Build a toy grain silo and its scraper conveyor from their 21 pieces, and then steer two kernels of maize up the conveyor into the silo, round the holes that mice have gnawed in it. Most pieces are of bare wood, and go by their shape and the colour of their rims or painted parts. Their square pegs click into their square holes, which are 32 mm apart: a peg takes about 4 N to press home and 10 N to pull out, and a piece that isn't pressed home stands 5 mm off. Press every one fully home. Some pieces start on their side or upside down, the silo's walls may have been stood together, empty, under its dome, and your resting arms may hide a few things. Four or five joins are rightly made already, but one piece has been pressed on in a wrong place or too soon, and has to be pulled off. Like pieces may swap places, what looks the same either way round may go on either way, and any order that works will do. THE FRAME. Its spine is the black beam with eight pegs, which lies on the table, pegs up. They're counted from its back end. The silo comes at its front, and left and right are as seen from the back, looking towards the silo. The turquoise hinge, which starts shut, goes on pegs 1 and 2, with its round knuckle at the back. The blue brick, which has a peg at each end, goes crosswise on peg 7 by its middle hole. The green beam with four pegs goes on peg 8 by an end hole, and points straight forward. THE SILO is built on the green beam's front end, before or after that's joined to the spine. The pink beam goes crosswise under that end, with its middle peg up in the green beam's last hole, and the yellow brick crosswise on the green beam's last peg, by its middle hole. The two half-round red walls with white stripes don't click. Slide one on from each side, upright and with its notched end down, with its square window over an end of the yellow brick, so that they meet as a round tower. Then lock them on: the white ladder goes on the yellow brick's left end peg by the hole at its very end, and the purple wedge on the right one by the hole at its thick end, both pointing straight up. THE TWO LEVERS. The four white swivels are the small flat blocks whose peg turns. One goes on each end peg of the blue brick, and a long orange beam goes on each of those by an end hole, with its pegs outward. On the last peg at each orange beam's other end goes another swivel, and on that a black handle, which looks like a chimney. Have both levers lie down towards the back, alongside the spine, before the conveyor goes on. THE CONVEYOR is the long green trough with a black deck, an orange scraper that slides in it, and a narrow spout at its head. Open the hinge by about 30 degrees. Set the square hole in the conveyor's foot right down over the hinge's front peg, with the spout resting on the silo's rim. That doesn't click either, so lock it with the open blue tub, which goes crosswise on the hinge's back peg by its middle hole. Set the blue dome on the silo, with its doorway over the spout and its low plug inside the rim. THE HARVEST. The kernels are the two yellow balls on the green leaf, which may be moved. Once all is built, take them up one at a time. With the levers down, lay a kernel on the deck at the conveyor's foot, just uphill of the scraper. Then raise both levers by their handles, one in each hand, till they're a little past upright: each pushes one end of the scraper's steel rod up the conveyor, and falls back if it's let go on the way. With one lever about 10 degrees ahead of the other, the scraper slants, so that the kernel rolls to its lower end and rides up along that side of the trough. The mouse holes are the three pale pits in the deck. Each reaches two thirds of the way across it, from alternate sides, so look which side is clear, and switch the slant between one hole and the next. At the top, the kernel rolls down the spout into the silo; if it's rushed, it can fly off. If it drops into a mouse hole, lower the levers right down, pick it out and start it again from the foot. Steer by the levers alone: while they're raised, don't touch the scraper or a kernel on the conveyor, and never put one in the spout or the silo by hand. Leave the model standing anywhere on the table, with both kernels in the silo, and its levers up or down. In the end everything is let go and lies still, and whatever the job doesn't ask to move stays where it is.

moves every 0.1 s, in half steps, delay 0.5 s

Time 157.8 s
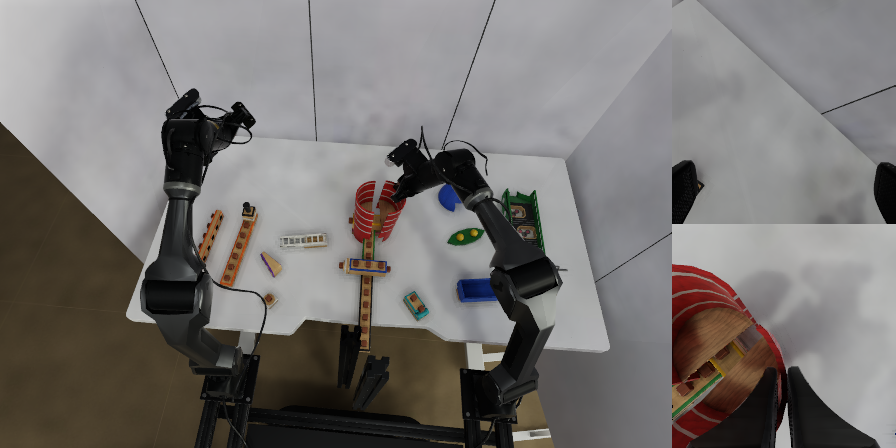C560 R543704394465586536570498572005 L446667403507572569577452543099

R513494491487516485496
R507496489491510489496
R503498490493504492496
R501498492498500494496
R500498494
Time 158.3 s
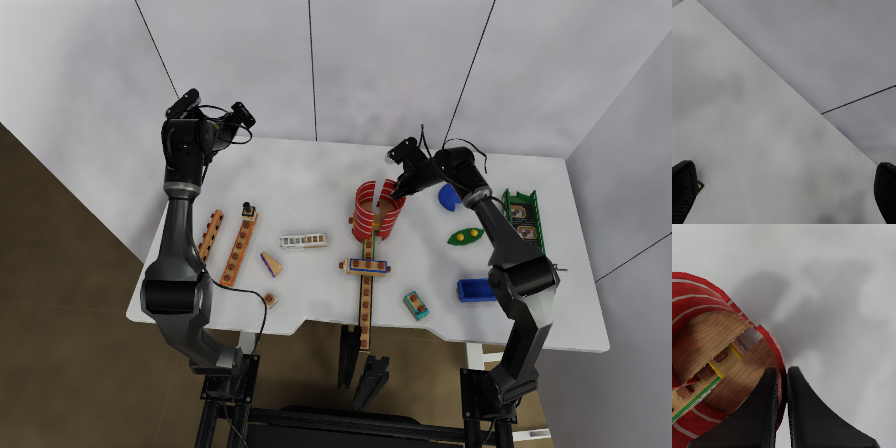C560 R544704395470589535574498568005 L446667403507572569577452543099

R500498494
R500498494
R500498496
hold
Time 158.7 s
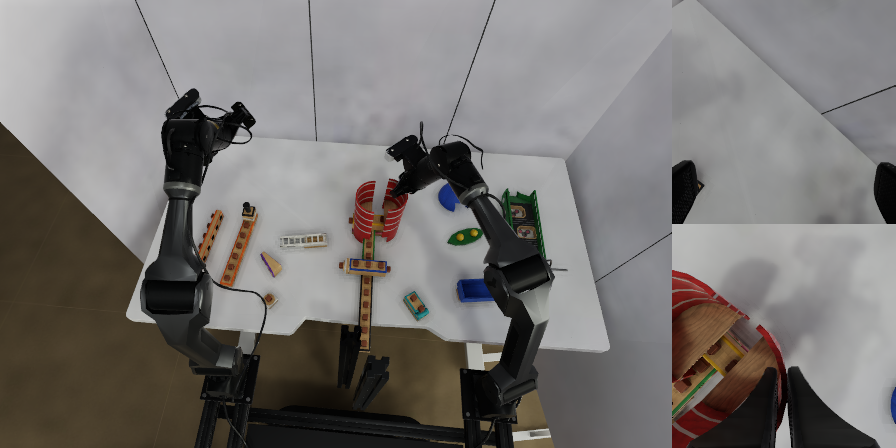C560 R545703395474590534576498565005 L446667403507572569577452543099

hold
hold
hold
R496504498
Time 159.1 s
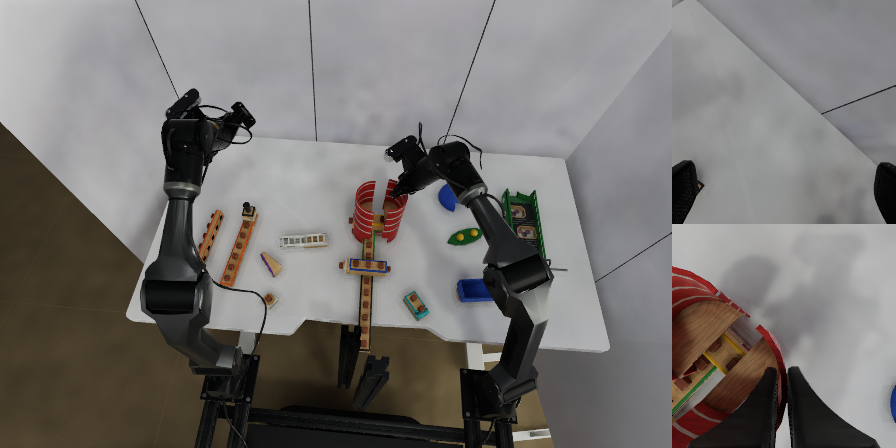C560 R545703394475591534576497565005 L446667403507572569577452543099

R492508499
R490512499500502500496
R488514499
R492512501
R494508504
R490506505
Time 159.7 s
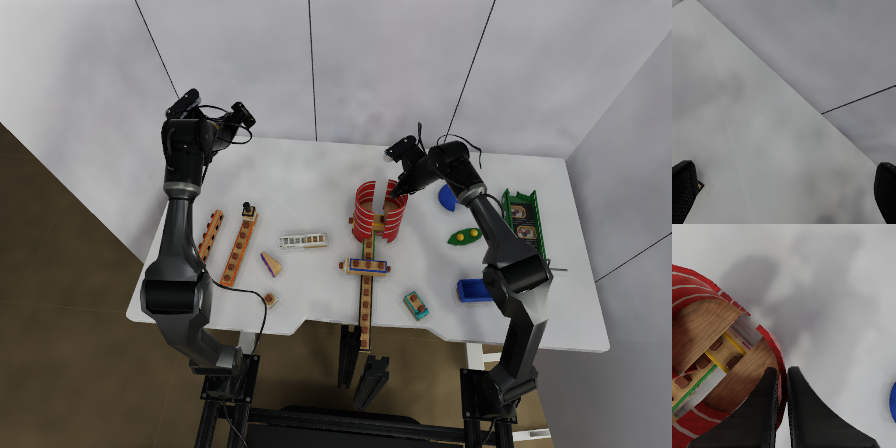C560 R544703394475591534575497566005 L446667403507572569577452543099

R484504507
R478502508
R474498508
R482500505
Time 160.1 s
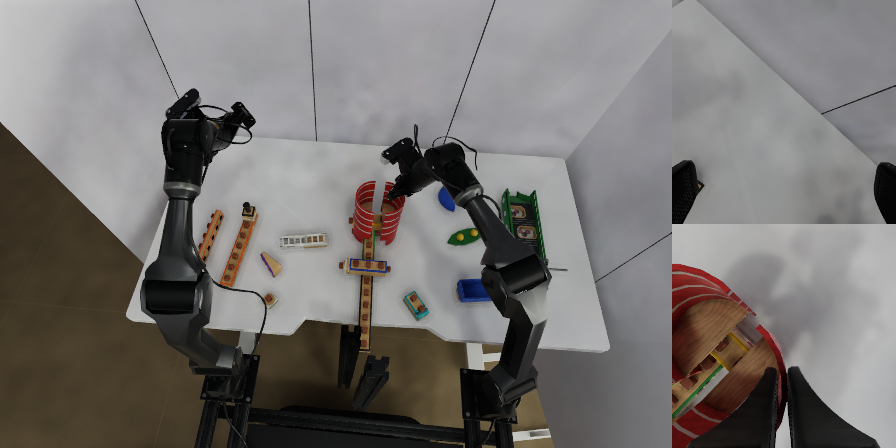C560 R543704393476591533576497565005 L446667403507572569577452543099

R490500503
hold
R500498504
R500498504
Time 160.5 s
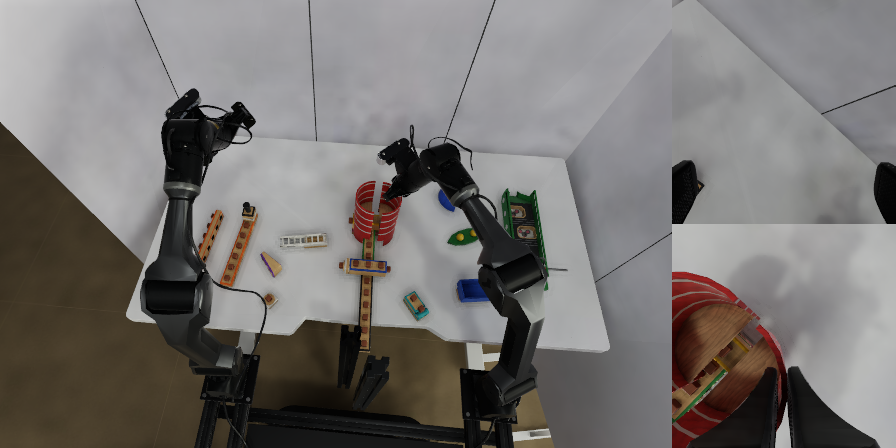C560 R540705394476591533576497565005 L446667403507572569577452543099

hold
hold
hold
R496498502
